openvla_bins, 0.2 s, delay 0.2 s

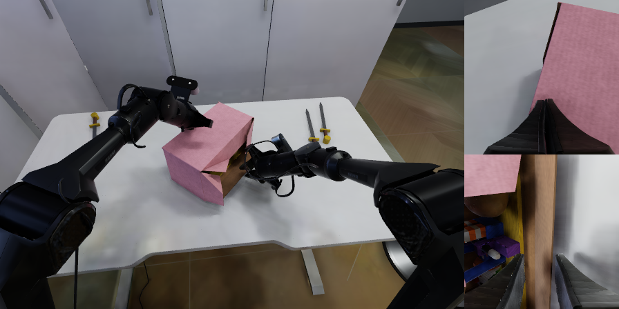R 43 44 701, -58 15 80, 58 77 27, 24. L -102 -94 676, 23 3 97, 94 27 -23, 0. Camera 607, 0 -65 -76

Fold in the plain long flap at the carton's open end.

128 128 128 128 128 128 61 128 128 128 128 128 128 0
